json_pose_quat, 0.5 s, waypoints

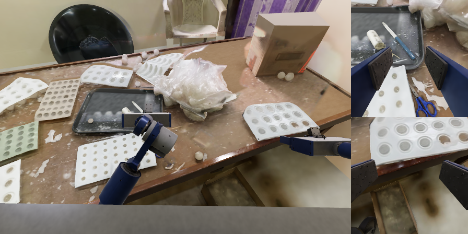R 476 -459 108, 66 2 -75, 2 -100 0, 86. L 567 108 127, 70 8 -71, 7 -100 -5, 48. Base. Camera 116 0 657, 65 1 -76, 1 -100 0
{"right": {"position": [0.476, -0.459, 0.108], "rotation": [0.005, -0.935, -0.011, -0.354], "gripper": 0.086}, "left": {"position": [0.567, 0.108, 0.127], "rotation": [0.037, -0.925, -0.020, -0.377], "gripper": 0.048}, "base": [0.000, 0.000, 0.000]}

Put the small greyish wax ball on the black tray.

{"right": {"rotation": [0.005, -0.935, -0.010, -0.354]}, "left": {"position": [0.481, -0.006, 0.097], "rotation": [-0.068, -0.912, 0.248, -0.320]}}
